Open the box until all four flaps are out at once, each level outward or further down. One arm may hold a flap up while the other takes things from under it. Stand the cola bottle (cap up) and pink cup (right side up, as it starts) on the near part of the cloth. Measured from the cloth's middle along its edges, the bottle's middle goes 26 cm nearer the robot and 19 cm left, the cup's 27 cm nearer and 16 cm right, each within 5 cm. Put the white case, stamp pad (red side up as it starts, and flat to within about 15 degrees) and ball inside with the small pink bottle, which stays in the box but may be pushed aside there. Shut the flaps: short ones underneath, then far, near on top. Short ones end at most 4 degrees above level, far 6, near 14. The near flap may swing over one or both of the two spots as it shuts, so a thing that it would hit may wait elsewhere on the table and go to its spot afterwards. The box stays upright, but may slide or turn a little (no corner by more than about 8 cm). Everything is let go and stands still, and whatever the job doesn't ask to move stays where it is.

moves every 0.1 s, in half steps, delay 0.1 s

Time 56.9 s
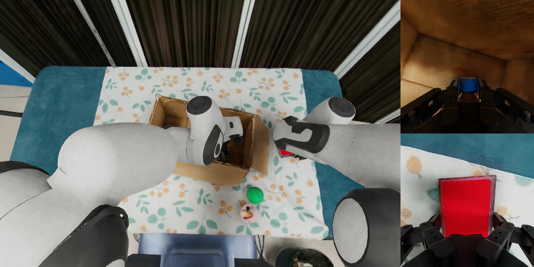C569 R592709315500600500520500402081e566563240 L526702306531595489510486402028e455566244

R502502496500500500460
R502502496
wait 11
R500476500 L502478501
R500450500 L502456501
R511410500 L505430509
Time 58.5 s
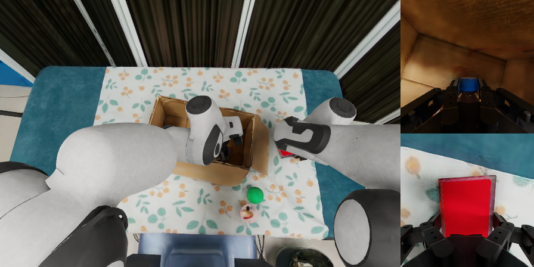C569 R592706315499600500520500402081e566560237 L525699306531595489510486402028e454564242

R521390498 L508422512
R538390493 L508424517
R550398492 L508426517
R556402492 L507418514501500498490
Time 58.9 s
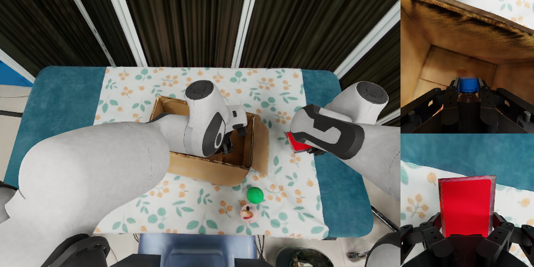C569 R599685313499600500520500402081e566552225 L527683309531594489510486402028e452558235

R555398494 L506412511502500496490
R552396493 L505404509501500487490
R552396493 L503400508503500479490
R554398492 L496414505505500469490
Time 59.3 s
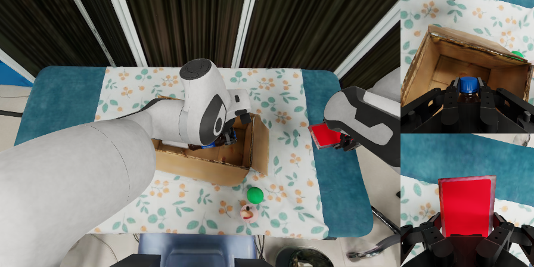C569 R611664312499600500520500402081e568547216 L527664312539592491509487401028e448552228

R553398493 L492430499508500464490
R529438498 L494442495508500462490
R506478501 L495440498508500462490
R492506503 L496434498508500462490
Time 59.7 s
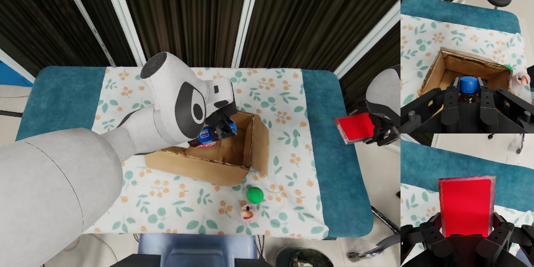C569 R618651310499600500520500402081e569545211 L525650312561579496506490401028e443546220

R498500505 L495434498507500459490
R503490503 L492432499508500462490
R499490502 L490430498508500462490
R498496499 L489430500507500466490
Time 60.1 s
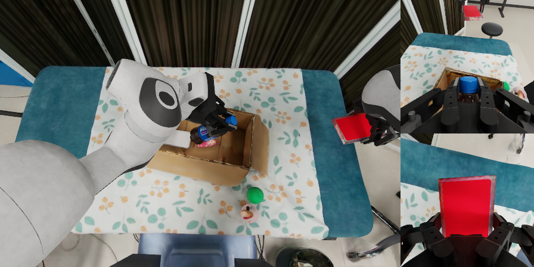C569 R618652311499600500520500402081e569545211 L523637311580560500504495400028e440543213

L492440499507500470490
L494454499506500476490
L500472500504500486490
L498476499500502489490
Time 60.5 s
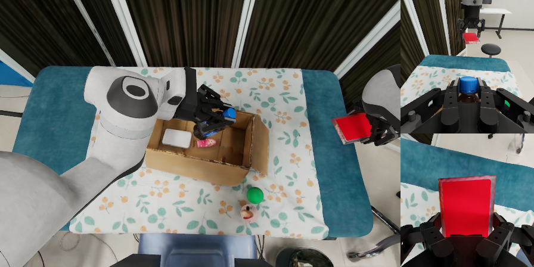C569 R618651311499600500520500402081e568545211 L521628311589545502504498400028e439542209

L499474502500500489490
L497470501501500487490
L497476501502500490490
L499480497502502490490
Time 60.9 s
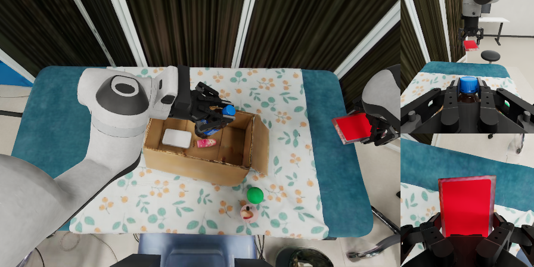C569 R618651311500600500520500402081e568545211 L520623311592539502503499400028e439542208

L497480501501500492490
L497480501501500492490
L500478500501500492490
L503486499
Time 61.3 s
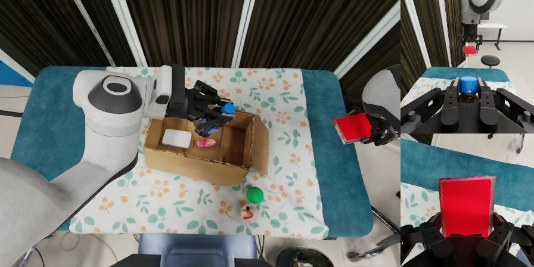C569 R618651311500600500520500402081e568545211 L520620311594533503503500400028e438542207

L500494500
L502494501
L502494501
L502494501
L502494501
L502494501
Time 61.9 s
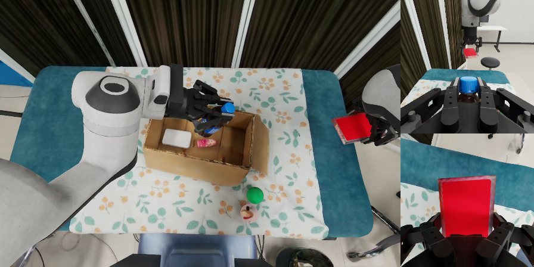C569 R618651311500600500520500402081e568545211 L520620311594533503503500400028e438542207

L502496501
hold
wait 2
R471502502500510500490 L475500487
R441502504500518500490 L449500472501498498490
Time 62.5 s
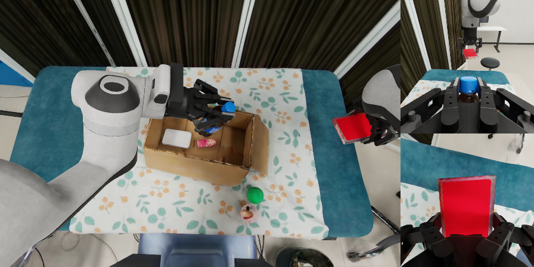C569 R617652311499600500516500401081e568544210 L519619310595532503503499400028e438541205

R419504505500518500490 L428500461502498496490
R451502502501512498490 L453498472
R461504500501514498490 L462498476
R449504501500518500490 L454500475501500498490
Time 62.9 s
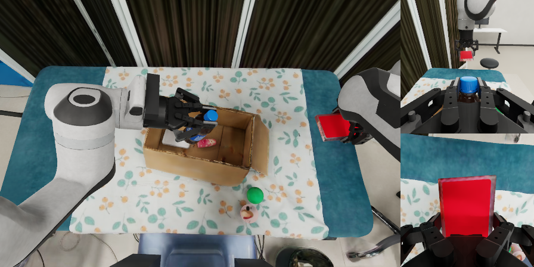C569 R605652312500600500505500400081e565543208 L508619305595531504504500400028e438540198

R423504505500518500490 L431500462500500496490
R449502506500512500490 L451500471
R460502502500514500490 L461500476501500498490
R451504502500518500490 L454498475501498498490
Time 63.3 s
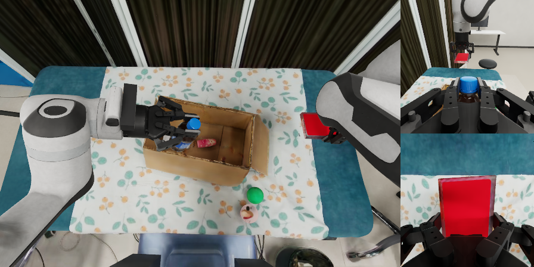C569 R593653312500600500493500400081e563543206 L498619299596529504505500400028e437539193

R421504504500518500490 L431498462
R446502502500512500490 L451498471502500496490
R461502500500514500490 L461500474
R453502503500518500490 L453502472499500497490
